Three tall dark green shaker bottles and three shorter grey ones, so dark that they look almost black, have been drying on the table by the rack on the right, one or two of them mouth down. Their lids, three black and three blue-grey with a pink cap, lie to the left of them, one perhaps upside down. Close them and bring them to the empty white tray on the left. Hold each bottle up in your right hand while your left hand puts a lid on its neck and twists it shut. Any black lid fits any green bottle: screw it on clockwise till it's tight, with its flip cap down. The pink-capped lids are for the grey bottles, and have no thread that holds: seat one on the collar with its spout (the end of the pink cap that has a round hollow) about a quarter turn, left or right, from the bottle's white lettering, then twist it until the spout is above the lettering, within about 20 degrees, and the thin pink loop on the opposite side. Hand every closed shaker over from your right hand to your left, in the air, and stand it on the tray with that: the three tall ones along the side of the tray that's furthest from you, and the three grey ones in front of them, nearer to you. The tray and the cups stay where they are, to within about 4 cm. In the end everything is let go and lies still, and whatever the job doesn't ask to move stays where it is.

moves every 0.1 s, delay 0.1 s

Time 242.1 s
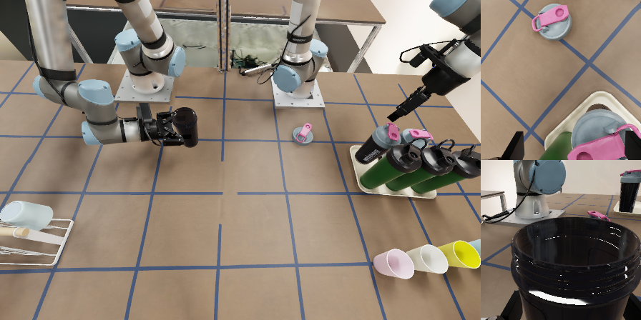C559 R464651377590526536537500407088 L624614364477597498577519561089

L413555533492566489500
L420554536493564489500
L427553538494561490500
L434550539494557491500
L442547539495553492500
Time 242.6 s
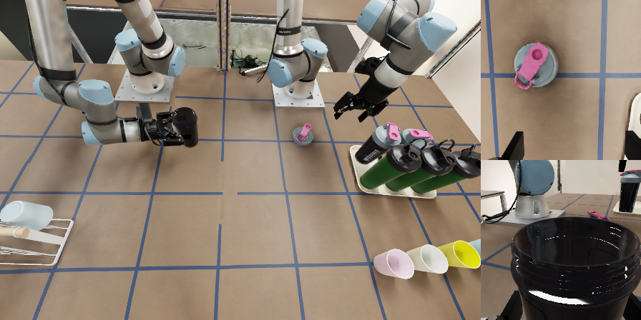C559 R464651377590526536537500407088 L598631373489599502599511497089

L449543538496548492500
L457538535497542493500
L465533530497535494500
L473526525498528495500
L481519518498520497500
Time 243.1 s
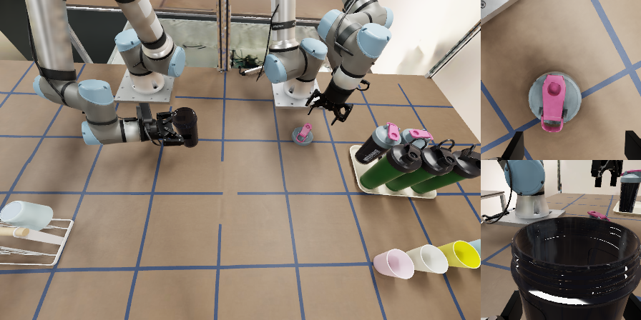C559 R464651377590526536537500407088 L583643384498600501587502450089

L488512512499513498500
L493507507500508499500
L497504504500504499500
L498502502
hold
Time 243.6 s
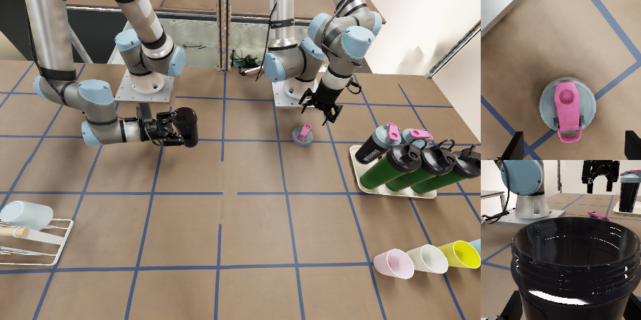C559 R464651377590526536537500407088 L580647388500600500579500439089

hold
hold
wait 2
L501506499
L502520499500497501500
L502538499500495501500
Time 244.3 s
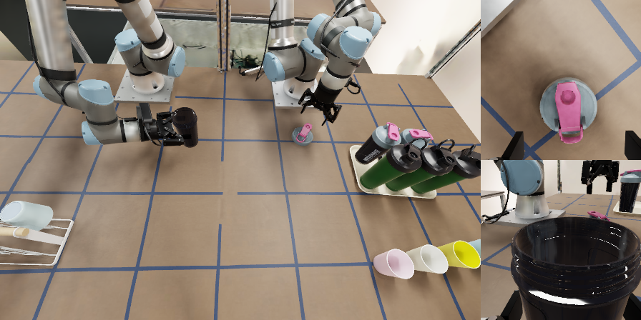C559 R464651377590526536537500407088 L579647388501600500579499438089

L502552501500493501500
L501557504500492500500
L500550505500493500500
L499536505500495500500
L500522504500496500500
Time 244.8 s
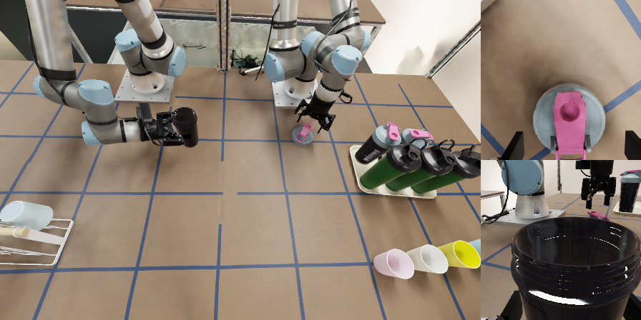C559 R464651377590526536537500407088 L580661388500600500582500443089

L500512502
L500506501
L500503501
L501501500
hold
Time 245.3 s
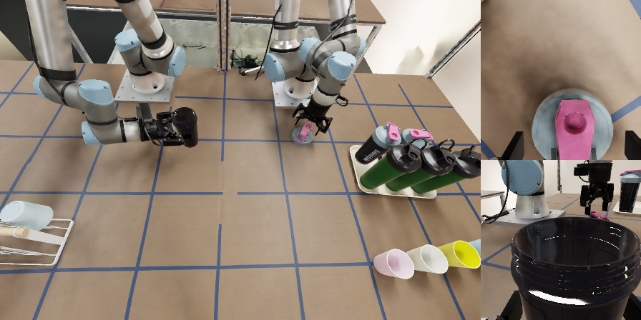C559 R464651377590526536537500407088 L580665389500600500584499445089

hold
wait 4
R500500500500500500460 L500499500500501500460
R500500500500500500460 L499499500500501500460
R500499500500500500460 L499499500500501500460
hold
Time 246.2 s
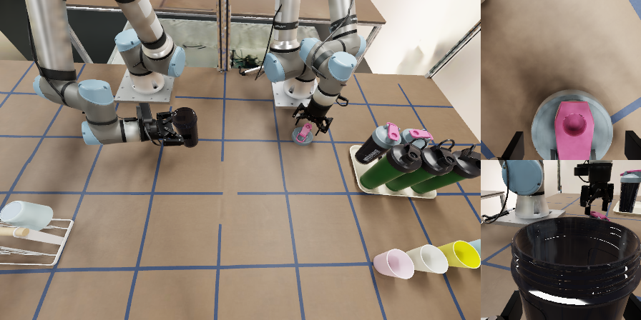C559 R464651377590526536537500407083 L580665389500600500584500445084

R500499500500500500460 L500500500500500500460
R500499500500500500460 L500500500500500500460
R500499500500500500460 L500500500500500500460
L500500500500500500460
R502490498 L497483499500498500460
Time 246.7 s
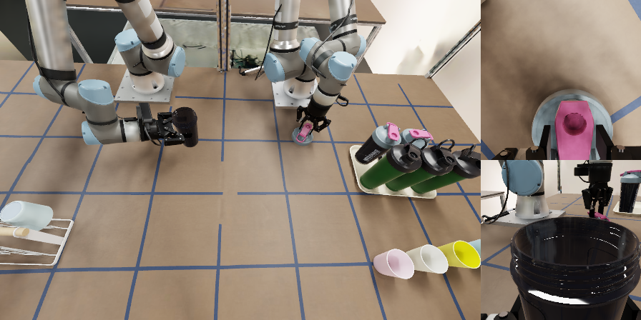C559 R464651377590526536537500407078 L580665389500600500583500445039

R503480497 L494467498500496500468
R510468491500499500490 L484447493500488500468
R516460486 L475433490500481500468
R525454480500498500490 L467424487500475500490
R532452475500497500490 L461419485500471500490
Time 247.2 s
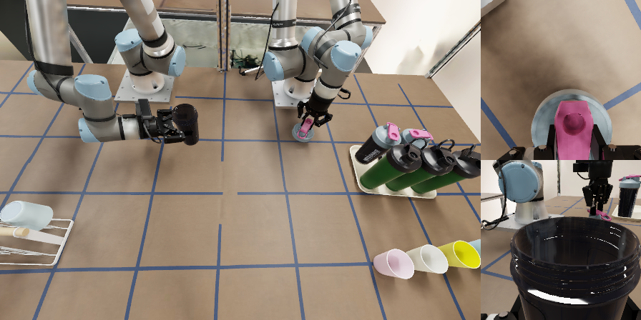C559 R466644375589526536538500407078 L577654387500600500588500452033

R526462479 L469437489500477500490
R529462477 L467436488500475500490
R531461475500497500490 L465434487500474500490
R535457471500497500490 L461428485500471500490
R539453469500497500490 L458422484500469500490
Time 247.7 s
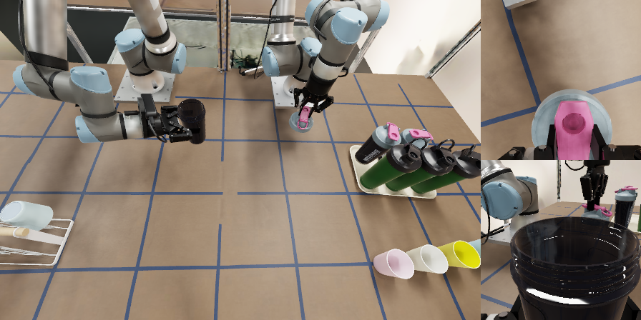C559 R474632368588526539540500408078 L566633383500600500597500477033

R531463476 L467439488500475500490
R532463475500497500490 L466438487500475500490
R533462474 L465436487500474500490
R536458471500497500490 L461429485500471500490
R539454469500497499490 L458423483500469500490
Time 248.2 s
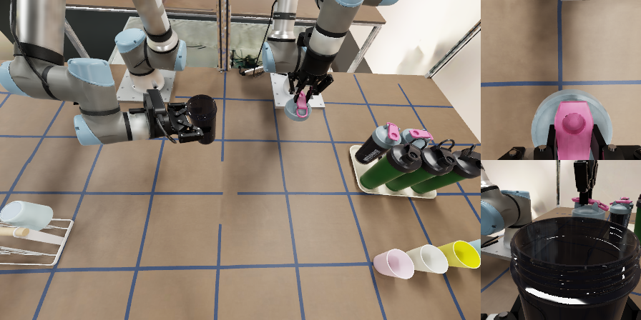C559 R485619360587526541543500410078 L555613378500600500600500506033

R530464475 L467440487501460500490
R521476483 L477458491501451500490
R512487490 L487477495501444500490
R506494495 L494489498500439500490
R503498497 L498495499500436500490
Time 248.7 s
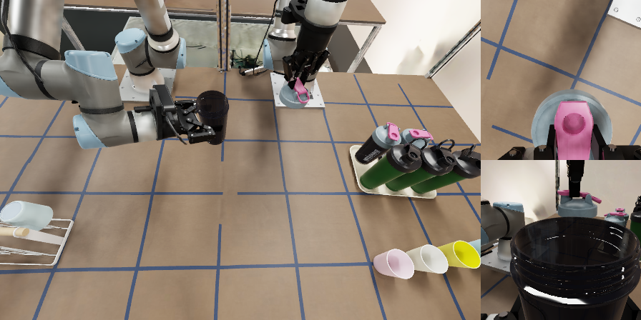C559 R493610354586526543545499411078 L546596375500600500588500548033

R501500498 L499498499500435500490
L500499500500450500490
L500500500500466500490
L501500500501481500490
L501501500501490500490
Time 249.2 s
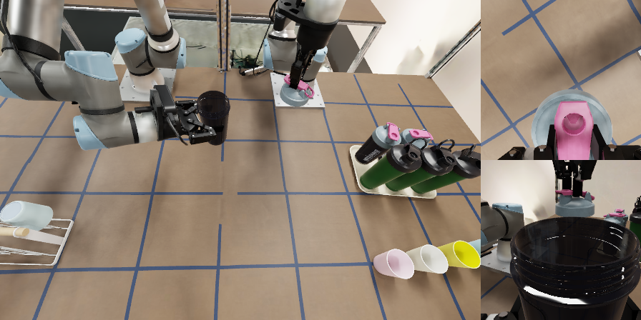C559 R493609353586525543545500411078 L546595375500600500548500588033

L501501499501495500490
hold
hold
hold
hold
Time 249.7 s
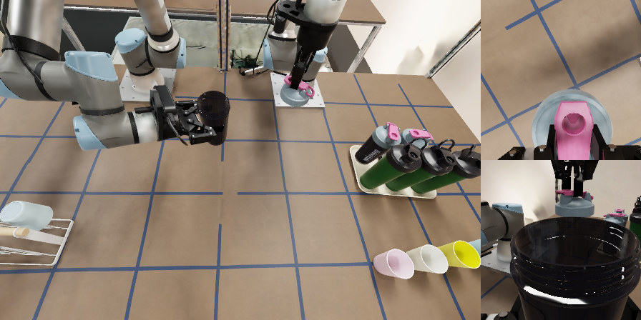C559 R493609353586525543545500411078 L546596375500600501542500591033

hold
L496496496
L484486486
L467474470
L444462455500499499490
L421454442
L401453437
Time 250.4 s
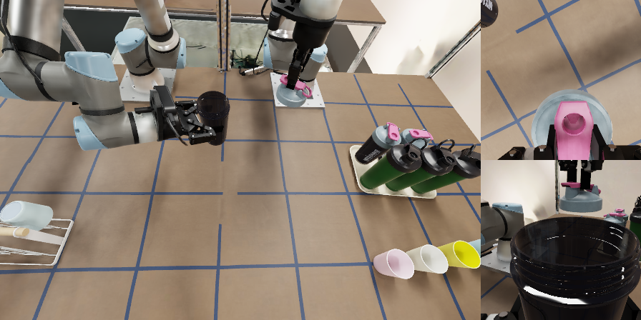C559 R493609353586525543545500411078 L540590368500600501542499591033

L418465450
L409470454500498499490
L406477461
L407482467
L421487476
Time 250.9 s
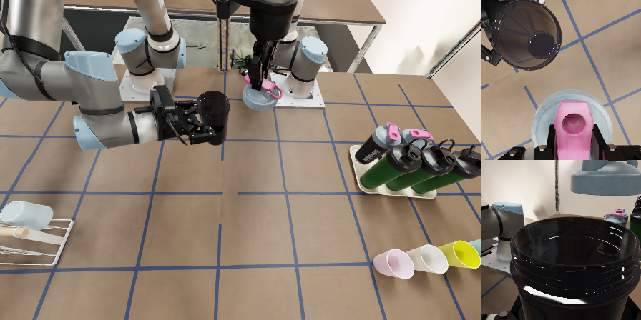C559 R493609353586525543545500411078 L513579352501600501540499592033

L444492485
L465496493
L481498497
L491499499
L495500500
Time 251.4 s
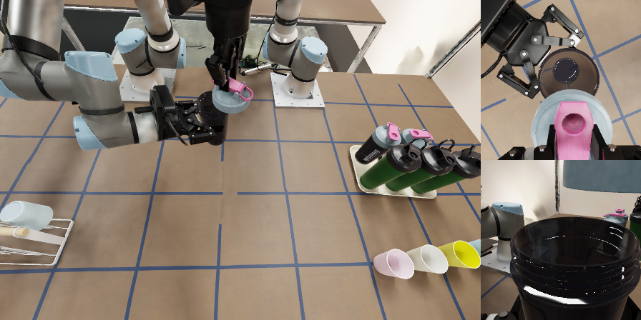C559 R493609353586525543545500411078 L497576347501600501539499592033

L498500501
hold
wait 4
L489506504
L469517514
L459522519
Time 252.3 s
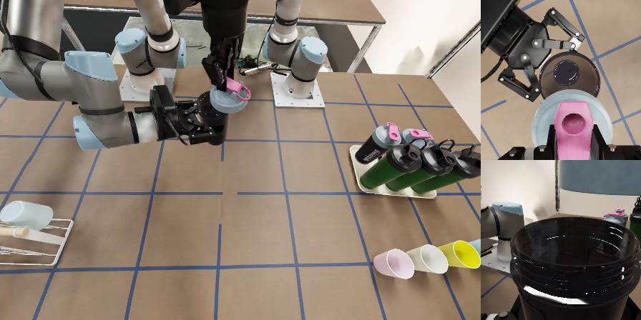C559 R493609353586525543545500411078 L496577347501600501540499592033

L463521517
L474515512
L485509507
L492505503
L496503501
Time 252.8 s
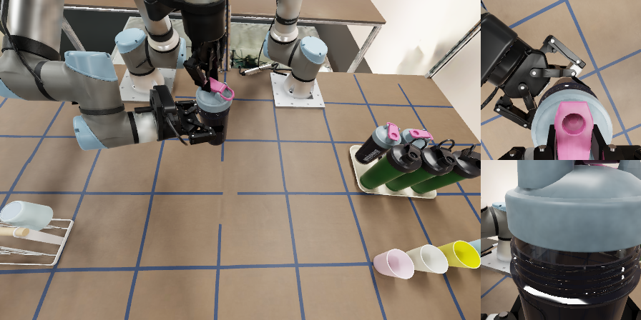C559 R493609353586525543545500411078 L487581351501600501540499592033

L498502500
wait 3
L500501500
L500502500
L500503500
L501503500
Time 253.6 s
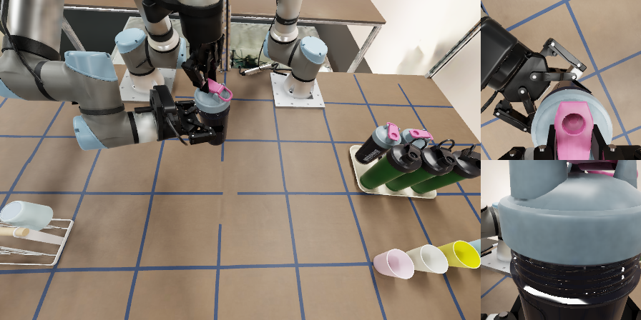C559 R493609353586525543545500411078 L486582351501600501540499592033

L501503500
L501503500
L501503500
L501503500
hold
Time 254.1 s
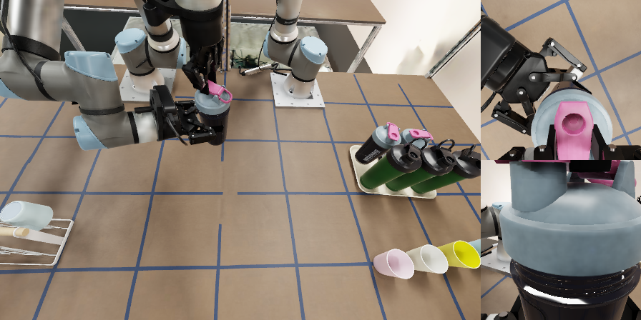C559 R493609353586525543545500411078 L486584351501600501540499592033

L501502500
hold
L501501500
L501502500
hold
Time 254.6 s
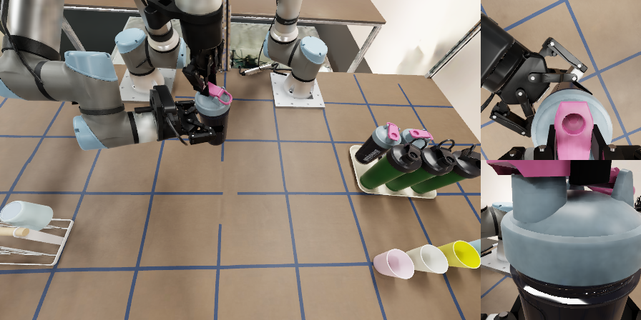C559 R493609353586525543545500411078 L486585351501600501540498592033

L501502500
L501502500
L501502500
hold
L501501500
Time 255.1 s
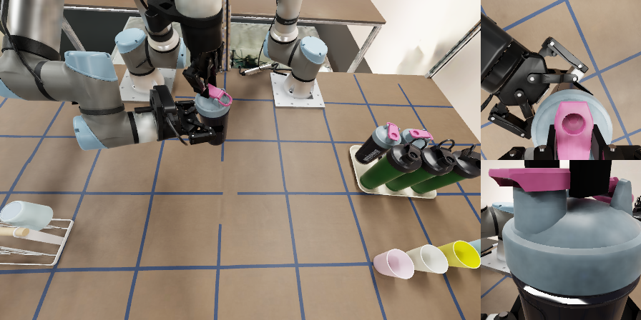C559 R493609353586525543545500411078 L486586351501600501540498592033

hold
L501501500
L501501500
L501501500
L501502500
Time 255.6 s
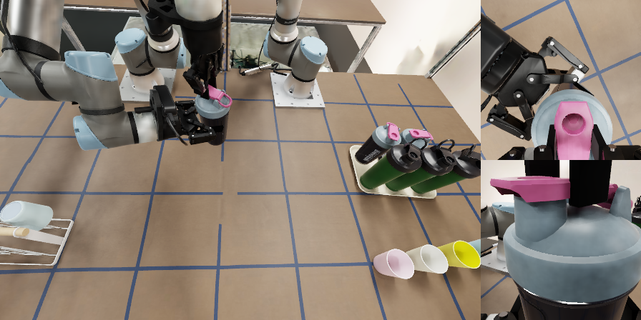C559 R493609353586525543545500411078 L486587351501600501540498592033

L501502500
L501502500
L500500500
hold
hold
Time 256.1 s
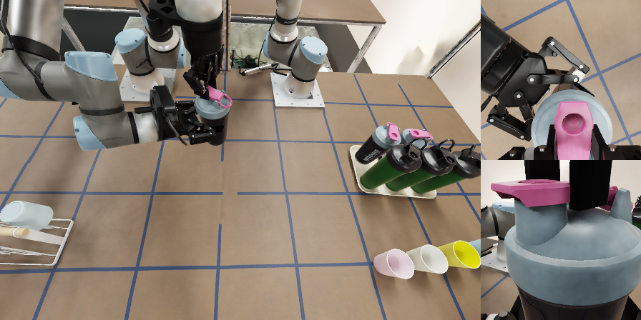C559 R493609353586526543545500411078 L486588351501600501540499592033

hold
L501499501
hold
L501499501500508500490
L502499502500516500490
L502499502500524500490
L503499503500529500490
L503499503500532500490
L503499503500533500490
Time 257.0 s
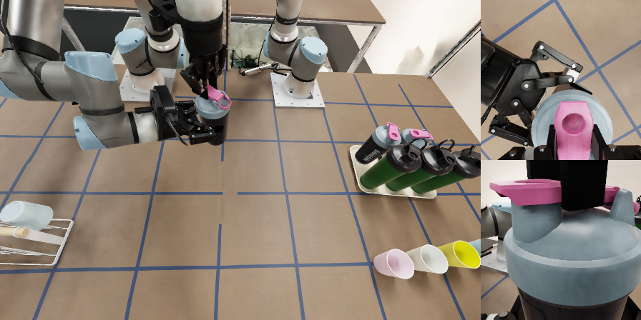C559 R493609353586525543545500411078 L486588352501600501555499584034

L503499502500533500490
L503499502500534500490
L503499502500534500490
L504499502500534500490
L504499501500534500490
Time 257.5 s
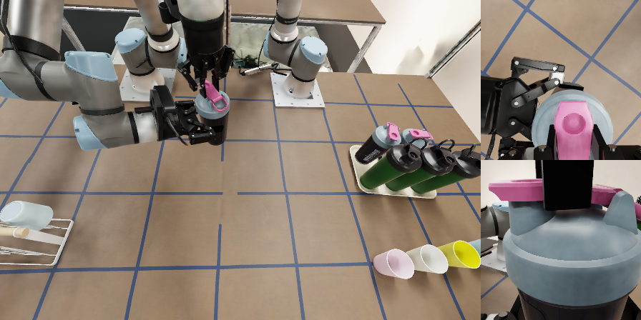C559 R493609353586525543545500411078 L486588352501600501580499560034

L504499501500534500490
L504498501500533500490
L504498501500533500490
L504499501500533500490
L504499501500534500490
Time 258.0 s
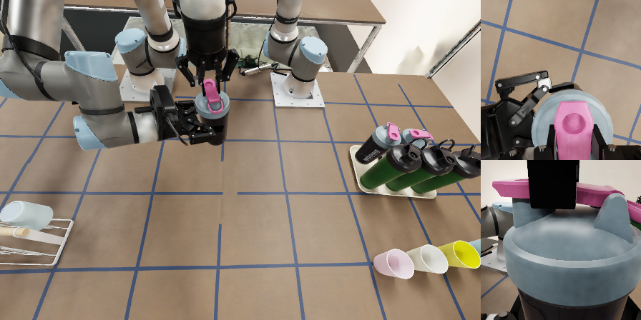C559 R493609353586525543545500411078 L487588353501600500596499528034

L504499500500534500490
L504499500500534500490
L504498500500534500490
L504498500500534500490
L504498500500534500490
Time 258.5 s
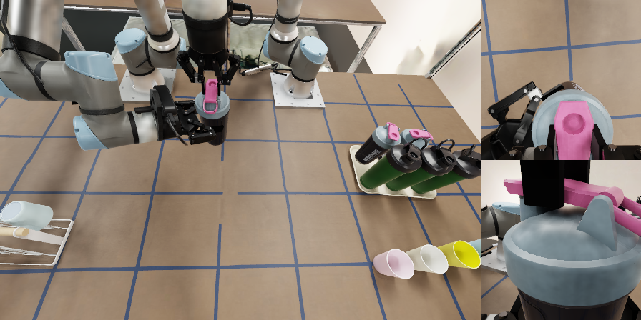C559 R493609353586525543545500411078 L487588353501600500600499493034

L504498499500533500490
L503499499500525500490
L503499499500517500490
L502499500500510500490
L502498500500505500490
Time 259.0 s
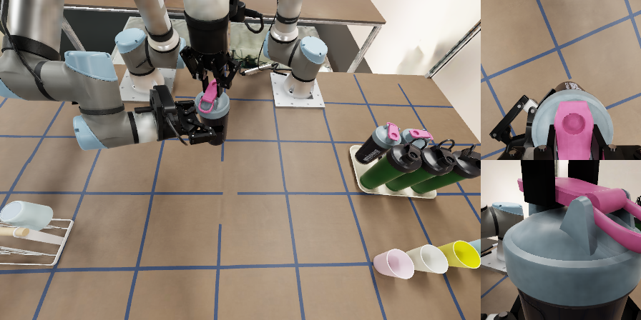C559 R493609353586525543545500411078 L488588353501600500593499464034

L502498500
L502498500
L502498500
L502499500
hold
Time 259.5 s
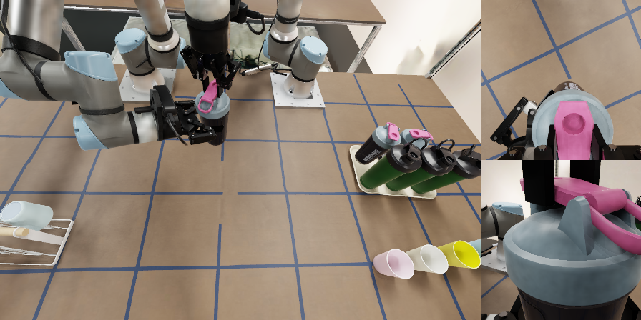C559 R493609353586525543545500411078 L488588353501600500592499461034

hold
L500499500500500500540
L500499500500500500540
L500499500500500500540
L500499500500500500540
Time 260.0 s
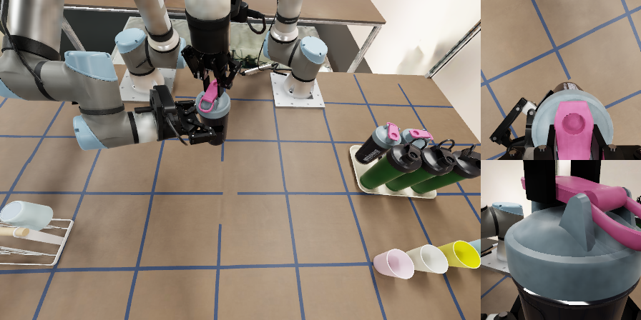C559 R493609353586525543545500411078 L488588353501600500592499461034

L506486498500500500540
L512474495500500500536
L521465492502500507520
L528460490504500513515
L533460489507500520515
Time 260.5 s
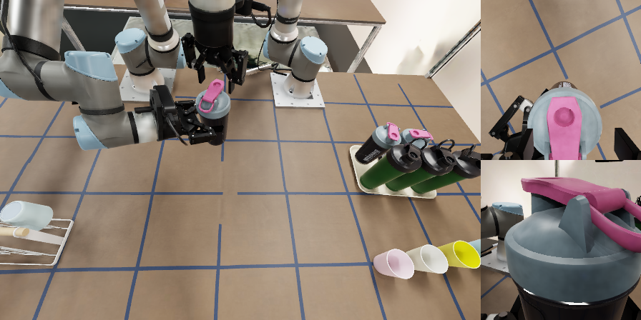C559 R493609353586525543545500411078 L491583352500600501592501461078

L536461488508500525506
L538463488509500528500
L538465487509500530500
L539466486509500530500
L540467486509499531500
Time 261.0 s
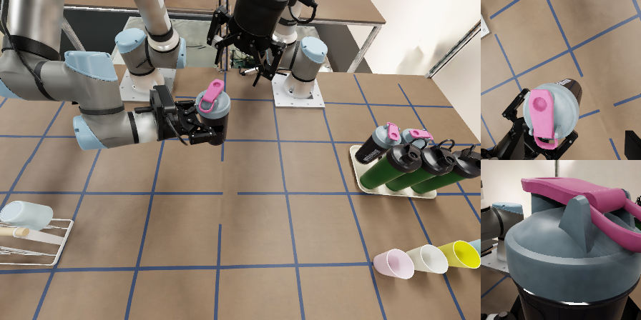C559 R493609353586525543545500411078 L502571349475596510588527462089

L530474489512488522500
L520482492515477512500
L511489495513478506500
L505494497510483502500
L502498498506490500500
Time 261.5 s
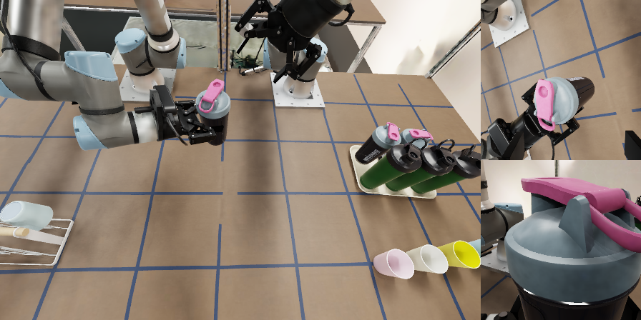C559 R493609353586525543545500411078 L511564346455588516585548478089

L501499499503495500500
L500500499501497500500
hold
L498509499504496501500
L494529498514489505500
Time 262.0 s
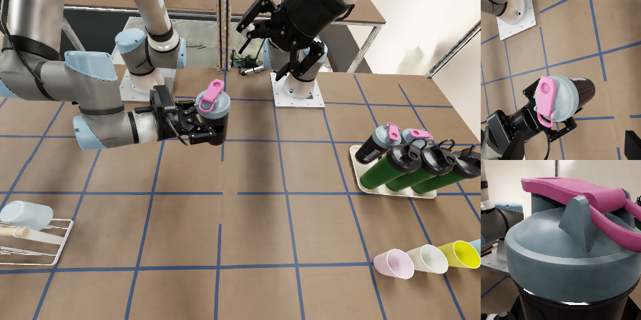C559 R493609353586525543545500411078 L511564345453587516586549486089

L489557498530479509500
L484586498548466513500
L481608500564455516500
L480618502577447516500
L482618503584444516500
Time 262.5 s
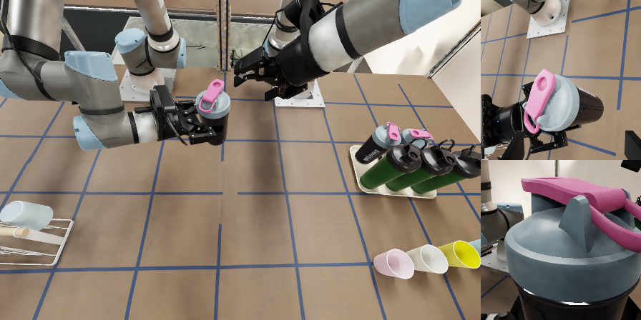C559 R493609353586525543545500411078 L508582345439573530579555527089

L485609503584445514500
L490592503576452512500
L494569502560463509500
L497545502540476506500
L498526502524486503500
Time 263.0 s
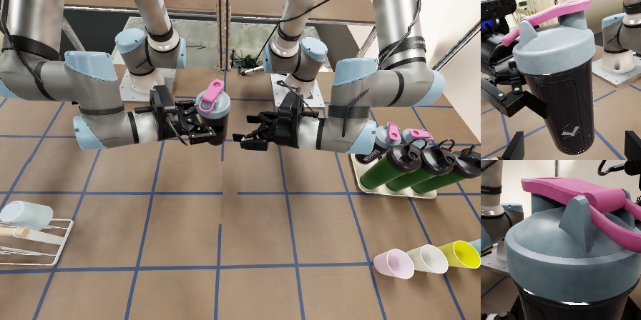C559 R493609353586525543545500411078 L503613345412534533540514591089

L499514501512493502500
L499507501506497501500
L500504501
L500502501
hold
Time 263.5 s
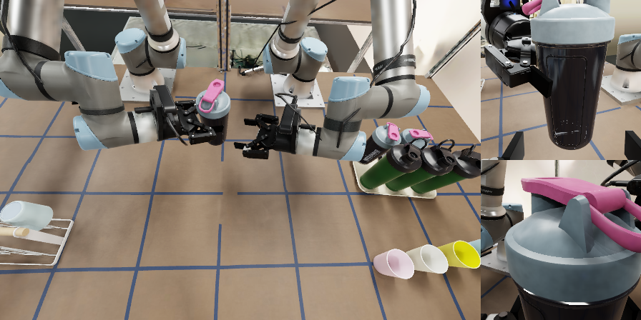C559 R493609353586525543545500411078 L503617346408527530531500595089

hold
hold
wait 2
L488504502
L463513510500500499500
L438519519
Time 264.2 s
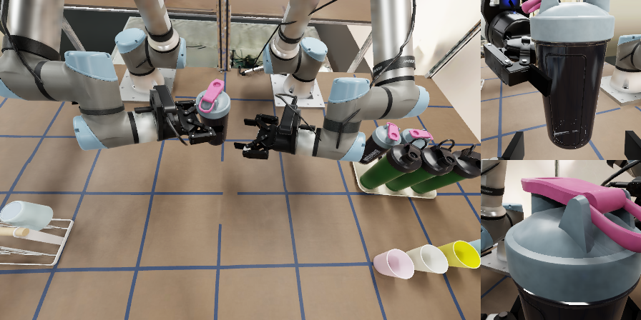C559 R493609353586525543545500411078 L503618346408526530531500595089

L432519523
L445514520
L463508515
L479503509
L489500505
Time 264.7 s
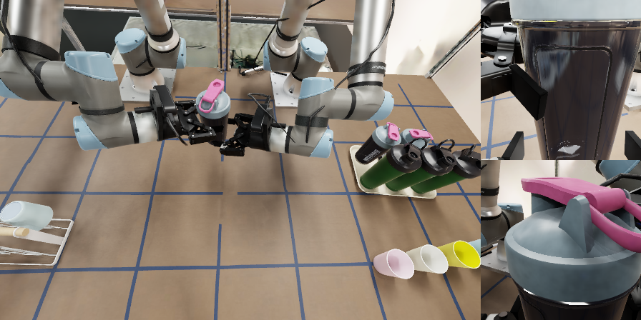C559 R493609353586525543545500411078 L487623351409527530531499595089

L495499503
L497499501
L499499501
hold
hold
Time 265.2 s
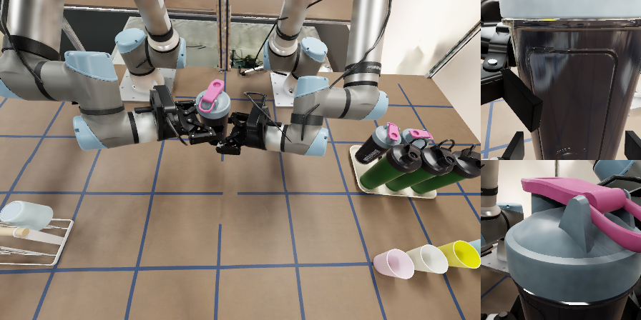C559 R493609353586525543545500411078 L485623352408527530531499595089

L501499500500500500460
L501499499500500500460
L501500499500500500460
hold
L500500499500500500460
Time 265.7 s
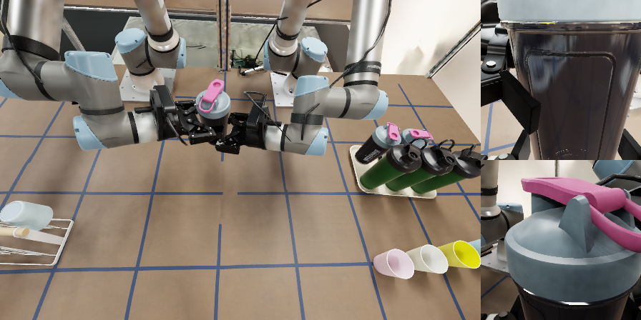C559 R493609353586525543545500411078 L485623352408527530531499595075

L500500499500500500460
L500500499500500500460
R500500500500500501514 L500500499500500500460
R500500500500500501511
R500500500500500501511
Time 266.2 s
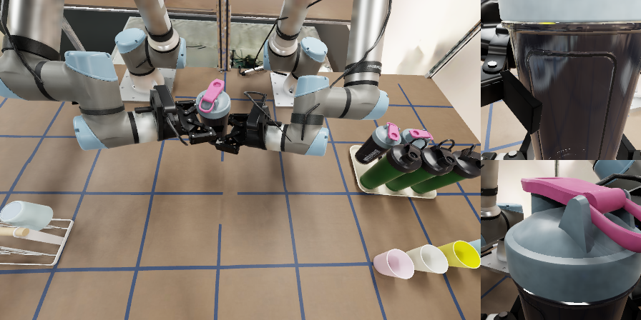C559 R493609353586525543545500411078 L485623352409527530531499595070

R500499501500500500511
R493494497500500500511 L507494503
R486488494 L514489508
R475478488 L525479514
R465469482 L535470519
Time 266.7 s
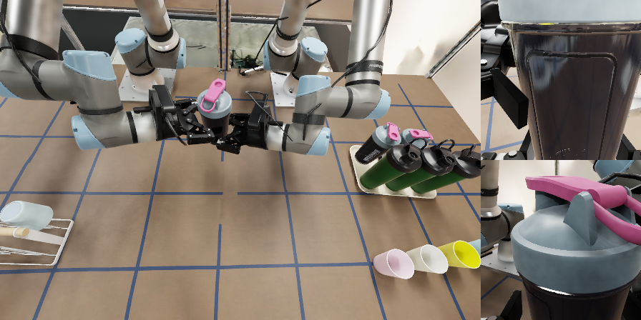C559 R492608353586526544545500411088 L486622352408527530531499595070

R470473485 L530475517
R478480489 L522482513
R486488493 L513489509
R493494496 L506495505
R496497498 L503498504
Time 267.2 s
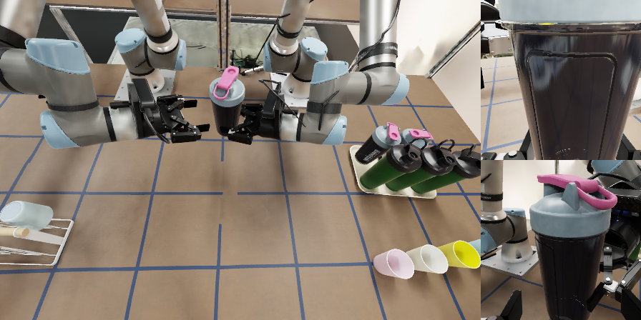C559 R485602349586526543545500411088 L494615356408527530531499595070

R498498499 L501499503
L501500502
hold
hold
hold
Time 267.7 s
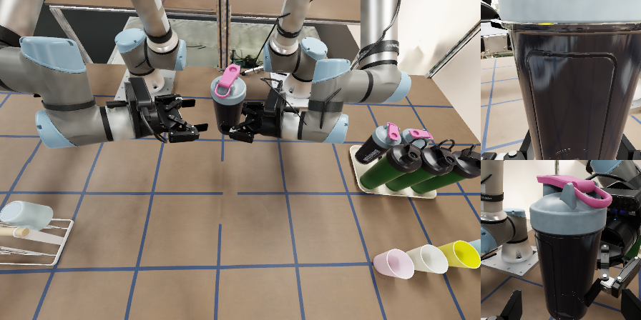C559 R484601348586526543545500411088 L494615357409527530531499595070

L503500496
L514497485500497500490
L532494468500493500490
L556490448500488500490
L583487431500483500490
L611483419500478500490
L593486434500482500490
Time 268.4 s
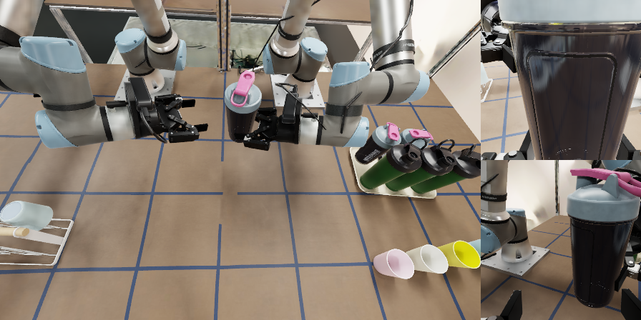C559 R484601348586526543545500411088 L506613346406527522522499597070

L615483432500479500490
L638480433500476500490
L615483448500480500490
L642480449500477500490
L607485466500483500490
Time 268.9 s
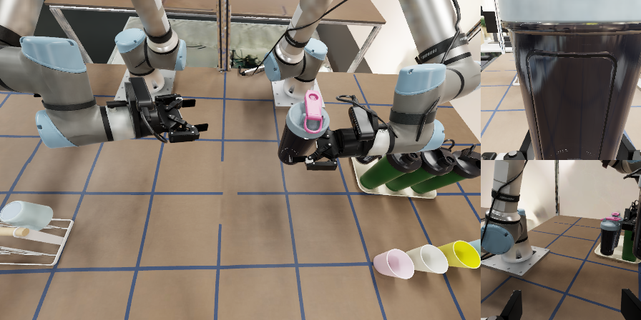C559 R484601348586526543545500411088 L542607326404527500500499600070

L636481468500478500490
L605485479500483500490
L637481484500478500490
L607485490500483500490
L638480498500478500490
